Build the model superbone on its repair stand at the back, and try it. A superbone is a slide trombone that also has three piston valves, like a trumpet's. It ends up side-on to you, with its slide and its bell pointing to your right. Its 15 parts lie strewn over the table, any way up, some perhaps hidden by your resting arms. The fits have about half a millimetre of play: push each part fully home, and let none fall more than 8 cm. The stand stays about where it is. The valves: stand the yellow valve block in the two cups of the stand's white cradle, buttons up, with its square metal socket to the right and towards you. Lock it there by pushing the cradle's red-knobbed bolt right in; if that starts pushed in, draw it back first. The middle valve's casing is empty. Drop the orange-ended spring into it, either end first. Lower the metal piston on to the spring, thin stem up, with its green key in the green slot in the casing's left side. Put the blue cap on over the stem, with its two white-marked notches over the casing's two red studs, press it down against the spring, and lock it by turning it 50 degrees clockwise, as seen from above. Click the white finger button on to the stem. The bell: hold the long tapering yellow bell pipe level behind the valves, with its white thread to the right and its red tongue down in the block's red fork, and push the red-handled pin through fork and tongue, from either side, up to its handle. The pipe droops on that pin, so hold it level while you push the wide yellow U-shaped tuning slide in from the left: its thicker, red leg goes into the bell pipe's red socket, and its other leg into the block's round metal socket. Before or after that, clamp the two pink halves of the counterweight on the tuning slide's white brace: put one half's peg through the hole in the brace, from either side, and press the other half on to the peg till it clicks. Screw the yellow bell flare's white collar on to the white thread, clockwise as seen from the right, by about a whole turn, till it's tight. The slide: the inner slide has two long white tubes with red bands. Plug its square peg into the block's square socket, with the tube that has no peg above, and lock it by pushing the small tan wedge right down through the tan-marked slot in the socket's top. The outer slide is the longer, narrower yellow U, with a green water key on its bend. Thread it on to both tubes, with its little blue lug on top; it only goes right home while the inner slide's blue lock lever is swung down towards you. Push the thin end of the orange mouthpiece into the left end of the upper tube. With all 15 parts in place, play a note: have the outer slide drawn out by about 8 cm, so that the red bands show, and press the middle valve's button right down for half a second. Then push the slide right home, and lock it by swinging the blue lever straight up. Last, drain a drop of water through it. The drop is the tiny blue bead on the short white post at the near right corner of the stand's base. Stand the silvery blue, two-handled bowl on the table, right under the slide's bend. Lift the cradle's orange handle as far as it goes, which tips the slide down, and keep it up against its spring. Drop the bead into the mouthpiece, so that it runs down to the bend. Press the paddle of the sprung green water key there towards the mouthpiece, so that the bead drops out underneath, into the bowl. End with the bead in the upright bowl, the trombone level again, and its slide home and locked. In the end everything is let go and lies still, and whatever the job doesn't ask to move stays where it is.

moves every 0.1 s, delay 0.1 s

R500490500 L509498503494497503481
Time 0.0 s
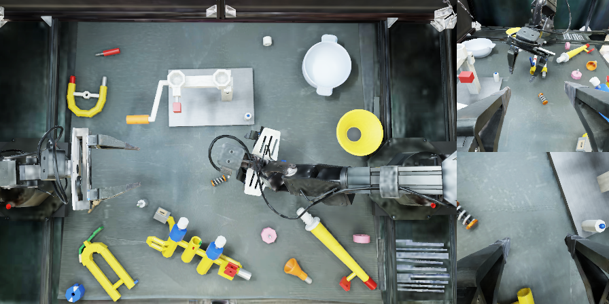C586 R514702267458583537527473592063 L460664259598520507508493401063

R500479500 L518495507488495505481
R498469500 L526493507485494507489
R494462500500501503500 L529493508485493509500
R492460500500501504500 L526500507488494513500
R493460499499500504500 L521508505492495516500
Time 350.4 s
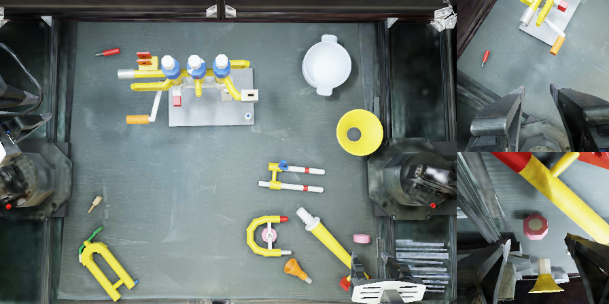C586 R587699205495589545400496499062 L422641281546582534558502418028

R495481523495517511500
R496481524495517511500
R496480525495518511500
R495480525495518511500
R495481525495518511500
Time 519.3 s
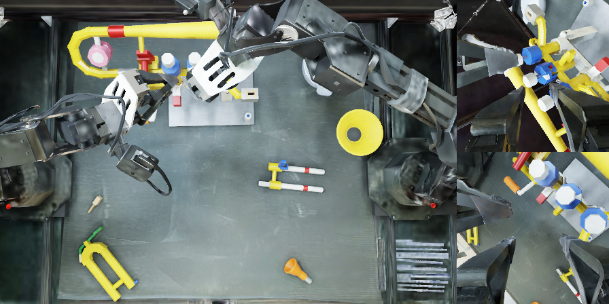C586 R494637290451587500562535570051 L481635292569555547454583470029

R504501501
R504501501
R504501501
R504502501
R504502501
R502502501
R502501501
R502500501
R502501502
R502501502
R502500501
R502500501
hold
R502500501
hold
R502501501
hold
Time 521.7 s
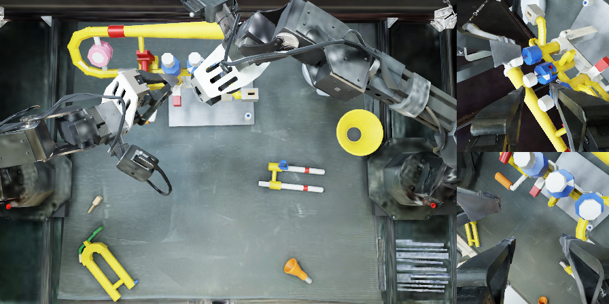C586 R498640287459591501575533558051 L481635292569555547454583470029

R517516482494516490500
R518517483494517489500
R519517484495518489500
R519518484496518489500
R519518485497517489500
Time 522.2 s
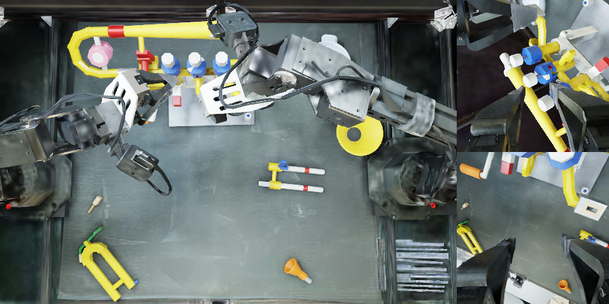C586 R506647279474597501592524531051 L481635292569555547454583470029

R519520486498517488500
R520522489499518488500
R520524489499518487500
R519527490500517487500
R519530491501517486500
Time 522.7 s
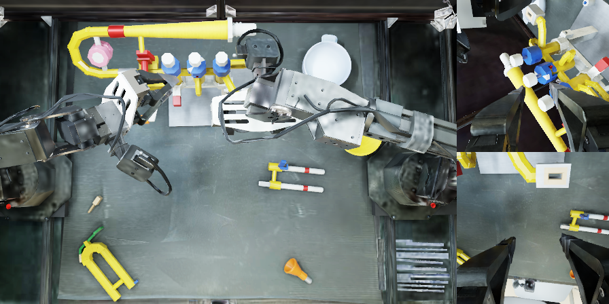C586 R514656273493600504600507502051 L481635292569555547454583470029

R520531492502516486500
R520533492503516485500
R521534493504516484500
R522535494504516484500
R523534494506516484500
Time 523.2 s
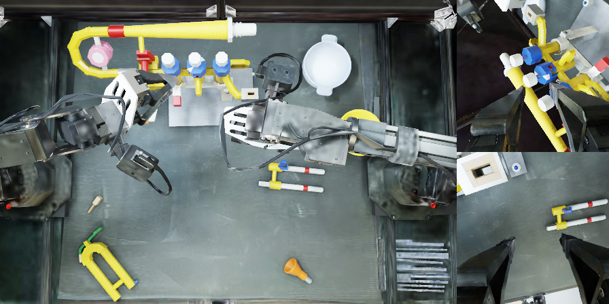C586 R522667269513599507596489476051 L481635292569555547454583470029

R524532495507516484500
R525531495508516484500
R526530495509515485500
R527530497510515485500
R527530497511514484500
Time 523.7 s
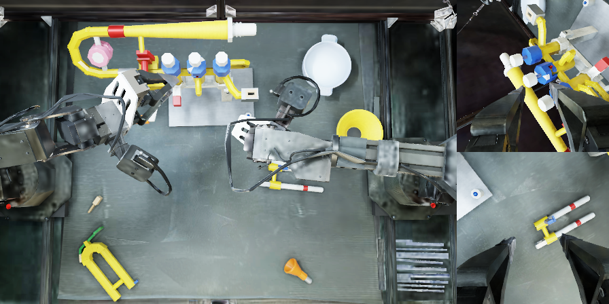C586 R531677267531594512585478452051 L481635292569555547454583470029

R527530498512513484500
R528529498513512484500
R530528500514512484500
R531527500514511483500
R533525501515510483500
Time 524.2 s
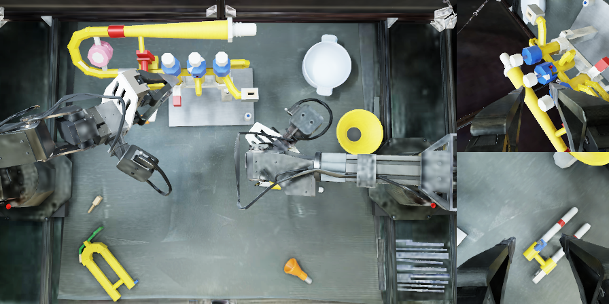C586 R541687265552583520568475431051 L481635292569555547454583470029

R537522501516509483500
R539519502517507483500
R539517503517506483500
R537513504517505483500
R536510504517504484500
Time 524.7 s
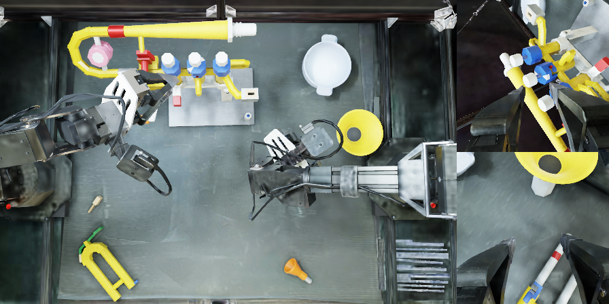C586 R554695265569565530553482417051 L481635292569555547454583470029

R532507505516502486500
R528506505514501489500
R525507507509500492500
R521508508505500494500
R515507507503500495500
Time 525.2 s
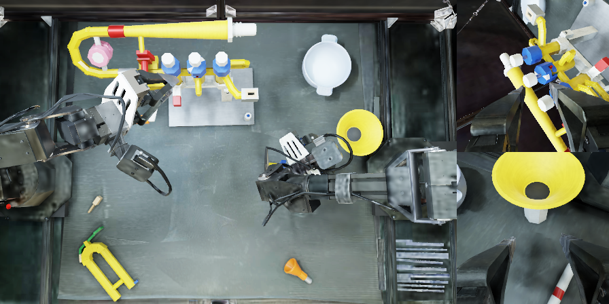C586 R565699267577550539549493413051 L481635292569555547454583470029

R514506506503500496500
R513506506502501496500
R513506506501501496500
R512505507501501496500
R513505507501501496500
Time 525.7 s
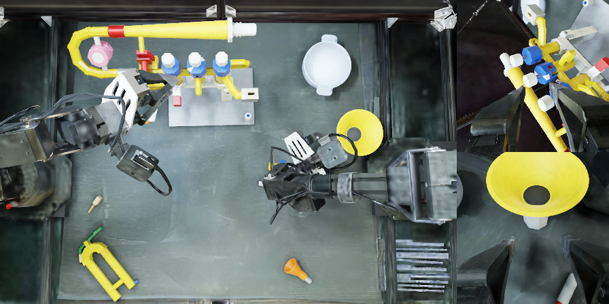C586 R568701268577550540550494413051 L481635292569555547454583470029

R512504507501501496500
R512504506501501496500
R510503505502501496500
R507502504502501497500
R507501503501501496500
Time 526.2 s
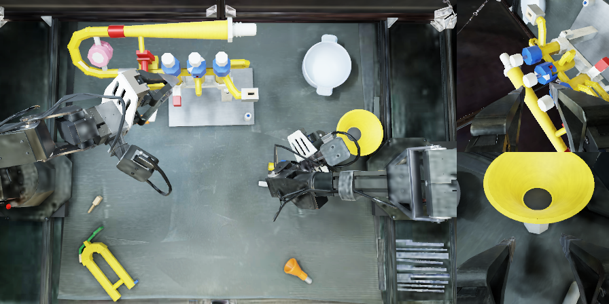C586 R570702270577549541550494413051 L481635292569555547454583470029

R507501503501501496500
R507501503501501496500
R507501503501501496500
R507501503501501496500
R507501503501501496500
R507501503501501496500
R507501503501501496500
R506501503501501497500
R505500503501501497500
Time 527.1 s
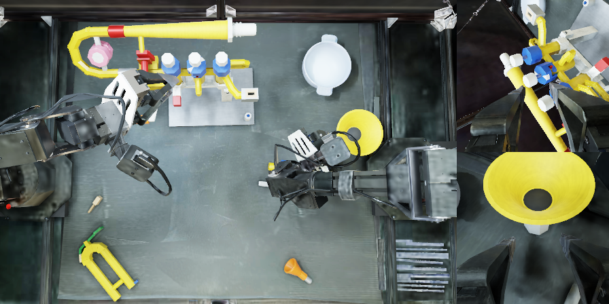C586 R570702270577549541549494413051 L481635292569555547454583470029

R505500502501501497500
R505500502501501497500
R505500502501501497500
R505500502501501497500
R504501502
R504501502
R503501502
R503500501
R503500501
R503500501
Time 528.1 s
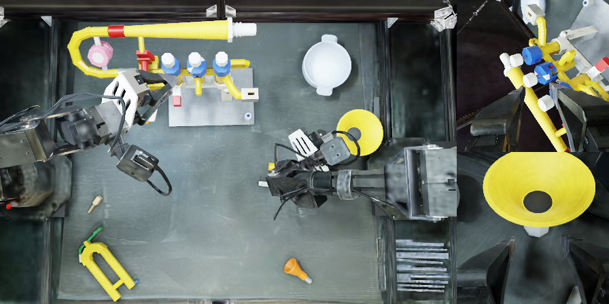C586 R571702270578547541549493413051 L481635292569555547454583470029

R502500501
R502500501
R502501501
R510505504
R517508508
R515507507
R513507507
R513507506
